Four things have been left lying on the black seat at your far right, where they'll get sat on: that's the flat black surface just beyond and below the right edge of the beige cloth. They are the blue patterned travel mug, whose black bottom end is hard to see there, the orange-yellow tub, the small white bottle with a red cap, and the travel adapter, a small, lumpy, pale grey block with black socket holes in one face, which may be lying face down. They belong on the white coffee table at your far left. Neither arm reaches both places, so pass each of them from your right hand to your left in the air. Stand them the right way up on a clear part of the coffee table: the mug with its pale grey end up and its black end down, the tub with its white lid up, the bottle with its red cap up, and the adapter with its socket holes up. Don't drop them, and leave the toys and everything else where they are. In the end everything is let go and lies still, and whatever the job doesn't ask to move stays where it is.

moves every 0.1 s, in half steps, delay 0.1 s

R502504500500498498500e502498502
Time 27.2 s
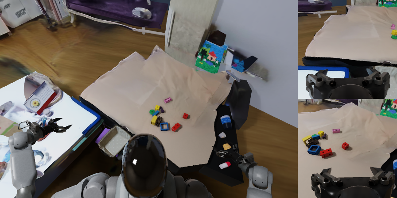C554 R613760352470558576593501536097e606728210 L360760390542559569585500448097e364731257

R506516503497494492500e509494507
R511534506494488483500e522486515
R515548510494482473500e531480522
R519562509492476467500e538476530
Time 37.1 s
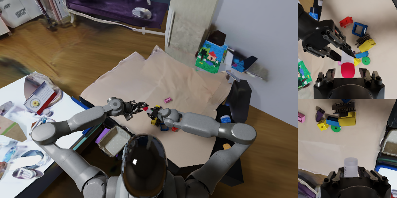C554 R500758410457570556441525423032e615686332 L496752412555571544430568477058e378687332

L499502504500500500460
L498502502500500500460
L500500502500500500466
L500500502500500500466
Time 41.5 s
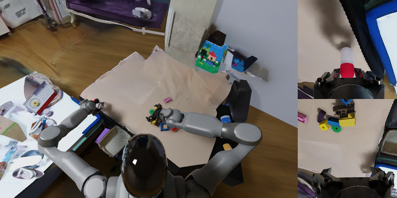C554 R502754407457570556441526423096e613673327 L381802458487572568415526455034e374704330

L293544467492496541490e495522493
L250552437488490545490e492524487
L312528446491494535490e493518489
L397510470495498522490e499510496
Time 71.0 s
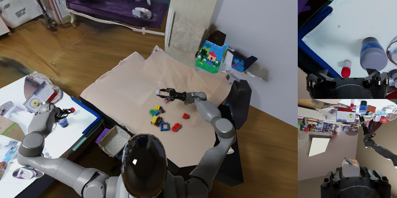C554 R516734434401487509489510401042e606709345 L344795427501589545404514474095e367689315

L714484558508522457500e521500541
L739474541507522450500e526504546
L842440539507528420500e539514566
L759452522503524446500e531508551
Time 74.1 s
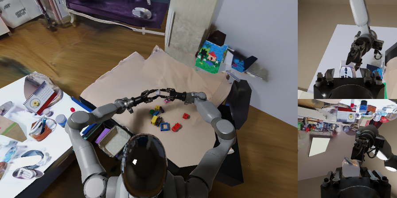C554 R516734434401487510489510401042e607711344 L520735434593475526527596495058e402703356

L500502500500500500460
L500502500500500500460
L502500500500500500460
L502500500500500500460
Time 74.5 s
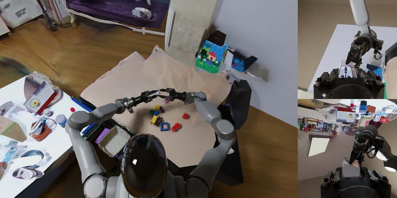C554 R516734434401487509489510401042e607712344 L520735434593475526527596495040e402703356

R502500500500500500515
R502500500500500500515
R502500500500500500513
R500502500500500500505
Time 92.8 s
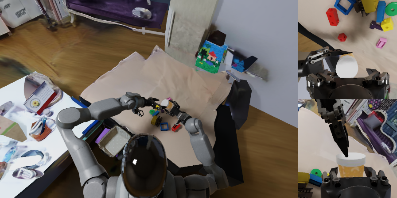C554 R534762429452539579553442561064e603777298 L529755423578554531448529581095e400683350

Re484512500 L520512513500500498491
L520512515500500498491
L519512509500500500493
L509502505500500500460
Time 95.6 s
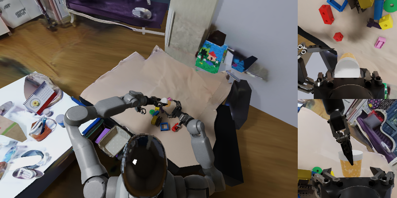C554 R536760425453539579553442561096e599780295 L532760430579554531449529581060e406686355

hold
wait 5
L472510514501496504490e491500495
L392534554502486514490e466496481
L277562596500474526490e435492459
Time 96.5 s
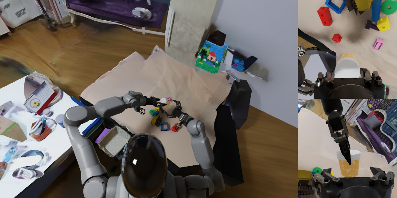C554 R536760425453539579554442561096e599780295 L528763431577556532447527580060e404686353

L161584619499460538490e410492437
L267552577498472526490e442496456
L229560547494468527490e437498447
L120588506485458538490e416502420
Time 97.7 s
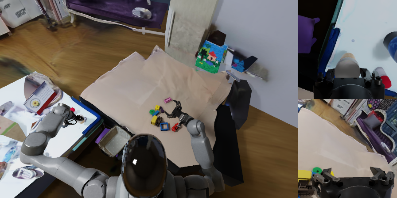C554 R536760425453539579554442561096e599780295 L355810415503595532402496519060e367691315

L432518440491490505490e489508474
L443522448492490503490e492510483
L486504488
L501494508
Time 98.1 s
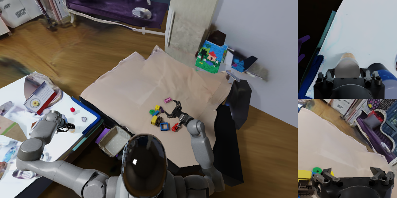C554 R536760425453539579554442561096e599780295 L342815402498597526401495512060e364693309

L499496506
L499496506
L497496506
L497496504
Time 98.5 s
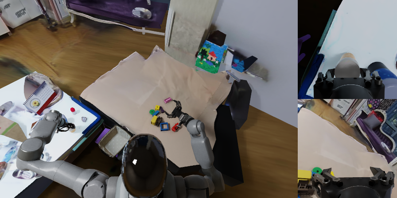C554 R536760425453539579554442561096e599780295 L342814403499597526401495512060e364693310

hold
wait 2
L500512500
L500524500
L500526498
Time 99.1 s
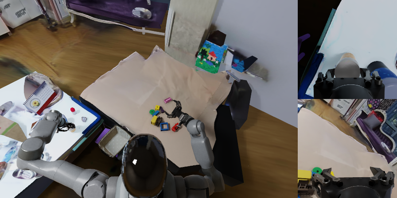C554 R536760425453539579554442561096e599780295 L342816403499596526401495512060e364693311

L498518500e511490524
L498510502e513486524
L494508497
L495506495500500500515
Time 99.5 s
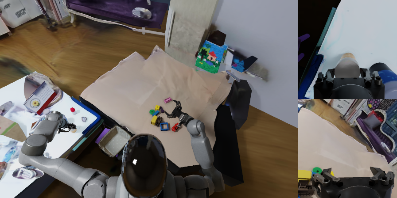C554 R536760425453539579554442561096e599780295 L342819404499596526401495512060e366692314

L498504498500500500515
L498502498500500500513
L499504496
L499504496
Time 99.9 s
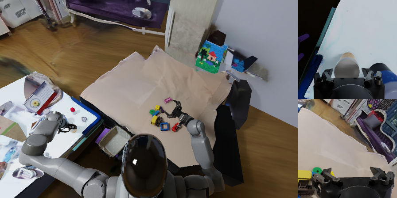C554 R536760425453539579554442561096e599780295 L342819404499596527401495512073e366692314

L499504496
L499504496
L499458492498500500522
L500412488498500500522
L506388497502500500516
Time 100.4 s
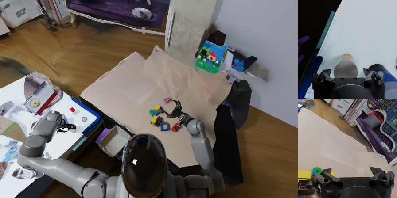C554 R536760425453539579554442561096e599780295 L341813402498597525401495512086e366690312

L511392493e507434463
L512394489e517420476
L500390486
L502440488
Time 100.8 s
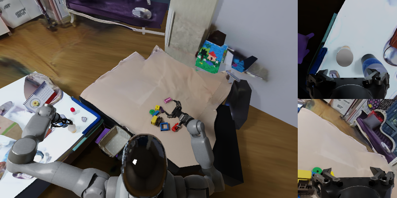C554 R536760425453539579554442561096e599780295 L342791401498596526401495512095e366679304

L503482496e508480499
L505506495e505490507
hold
L504502499
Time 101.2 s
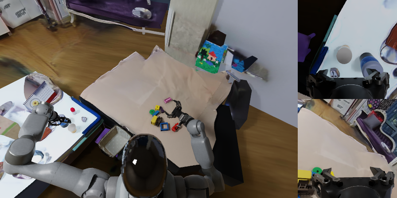C554 R536760425453539579554442561096e599780295 L342786400498597526401495512095e367674302

hold
hold
hold
hold
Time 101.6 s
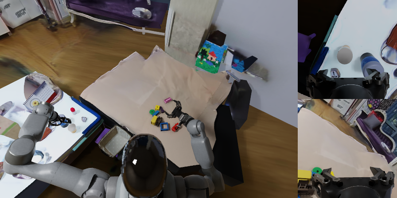C554 R536760425453539579554442561096e599780295 L342786400498597526401495512095e367674302

hold
hold
hold
hold
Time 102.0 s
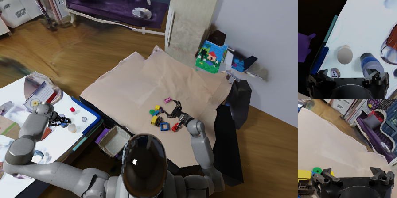C554 R536760425453539579554442561096e599780295 L342786400498597526401495512095e367674302

hold
hold
hold
hold
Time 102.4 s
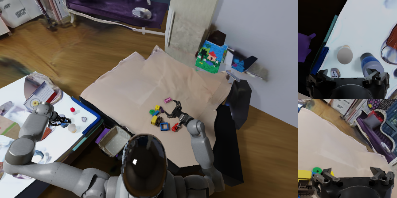C554 R536760425453539579554442561096e599780295 L342786400498597526401495512095e367674302

hold
hold
hold
hold
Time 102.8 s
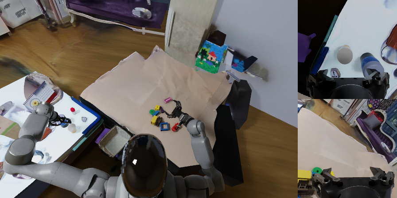C554 R536760425453539579554442561096e599780295 L342786400498597526401495512095e367674302

done
